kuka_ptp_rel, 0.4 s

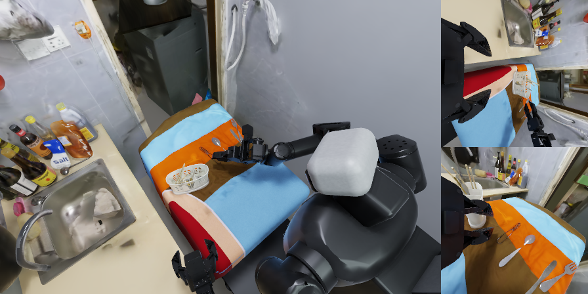R joints -48 -33 75 -106 -123 -23 -48, 533 22 98, 63 38 -68, -35 -64 -68, 32. L joints 57 7 50 -162 28 50 -33, 263 338 179, 77 -21 -60, -27 -96 -1, 92. Camera 84 341 1032, 44 -34 -83, -61 -79 0

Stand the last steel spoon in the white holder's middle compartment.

R: PTP_REL {A1 -4.71, A2 -3.58, A3 9.01, A4 -0.13, A5 16.23, A6 10.57, A7 -8.91}
R: GRIP(31.4)
